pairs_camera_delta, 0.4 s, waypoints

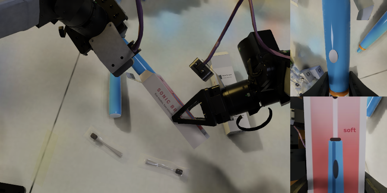R 71 39 621, -91 32 27, 29 2 96, 49. L -58 -117 634, 34 13 93, -76 62 19, 22. Camera 724, 7 -35 -93

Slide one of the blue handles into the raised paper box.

R: position x=+0 y=+0 z=+0 rotation rx=+0.0 ry=+0.1 rz=+0.0 grip=-2 | L: position x=+13 y=+16 z=+9 rotation rx=-4.0 ry=+3.8 rz=+0.5 grip=-22
